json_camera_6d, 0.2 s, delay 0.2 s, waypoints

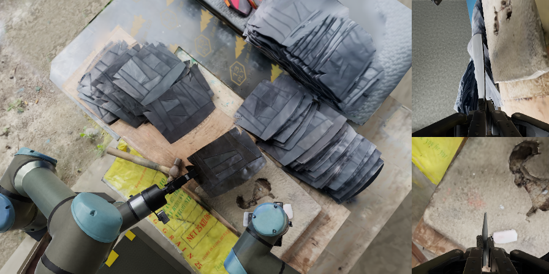R 236 280 980, 30 29 91, 10 -96 27, 8. L -47 124 1014, 83 -50 25, -18 18 97, 5. Camera 1136, 0 -19 -98
{"right": {"position": [0.236, 0.280, 0.980], "rotation": [-0.949, -0.009, 0.316, 0.100, -0.957, 0.272], "gripper": 0.008}, "left": {"position": [-0.047, 0.124, 1.014], "rotation": [0.524, 0.850, -0.057, -0.184, 0.179, 0.967], "gripper": 0.005}}

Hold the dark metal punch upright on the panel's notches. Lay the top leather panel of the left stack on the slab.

{"right": {"position": [0.236, 0.280, 0.980], "rotation": [-0.948, -0.008, 0.318, 0.099, -0.957, 0.273], "gripper": 0.000}, "left": {"position": [-0.026, 0.223, 0.972], "rotation": [0.529, 0.848, -0.025, -0.164, 0.132, 0.978], "gripper": 0.000}}
